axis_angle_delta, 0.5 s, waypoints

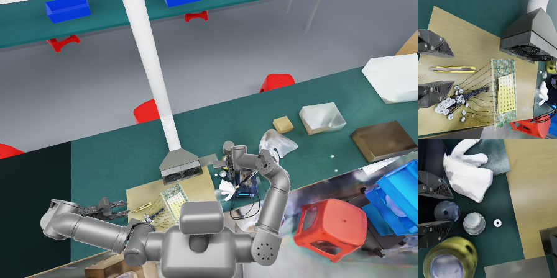R 489 -157 49, -1 4 -100, 99 12 0, 40. L 230 454 114, 34 -62 -71, -88 -48 0, 43. Camera -86 -45 1424, 52 2 -85, 3 -100 -1

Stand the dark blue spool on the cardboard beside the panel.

right position: -11.1 15.3 -0.3; rotation: -0.01 -0.01 1.00 21.3; gripper: 2.9
left position: 0.0 0.0 0.0; rotation: 0.64 0.54 0.54 0.1; gripper: 4.3
